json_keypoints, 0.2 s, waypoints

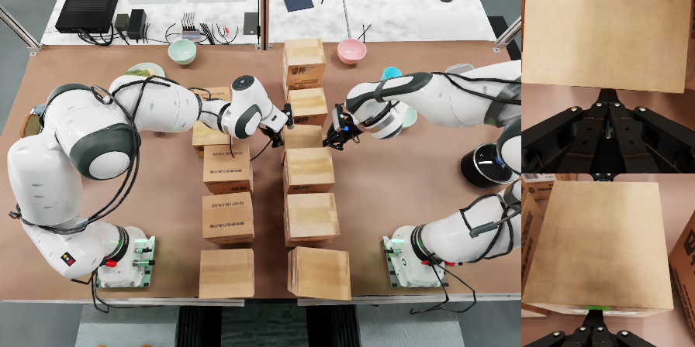R 385 -223 90, -6 55 -83, 100 2 -6, 0. L 389 -51 97, -7 -35 -93, -100 -4 9, 1. Camera -96 15 1025, 36 1 -93, 0 -100 -1
{"right": {"points": [392.3, -288.9, 190.3, 375.2, -223.0, 90.9, 395.2, -222.6, 89.8]}, "left": {"points": [397.9, -8.8, 208.8, 378.9, -51.6, 97.8, 399.3, -50.8, 95.9]}}

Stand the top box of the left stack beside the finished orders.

{"right": {"points": [400.4, -260.6, 183.7, 383.3, -190.2, 87.6, 403.2, -189.3, 86.8]}, "left": {"points": [398.0, -27.7, 194.9, 380.2, -75.3, 85.7, 400.2, -74.6, 84.0]}}
